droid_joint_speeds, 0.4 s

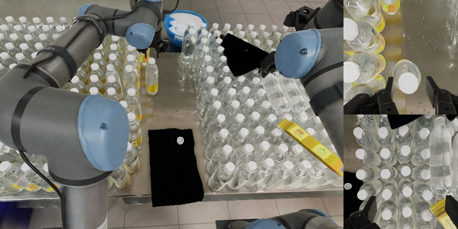R joints -81 -73 -99 -85 88 7, 438 -380 406, 23 0 -97, 2 -100 0, 88. L joints -104 -120 -69 -68 94 -15, 705 11 241, 22 1 -97, 2 -100 0, 45. Camera -3 -1 864, 54 -8 -84, -5 -100 7

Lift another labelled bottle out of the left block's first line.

[0.00, 0.00, 0.00, 0.00, 0.00, 0.00, 0.00, 0.00, 0.00, -0.01, 0.01, 0.00, 0.00, 0.47]
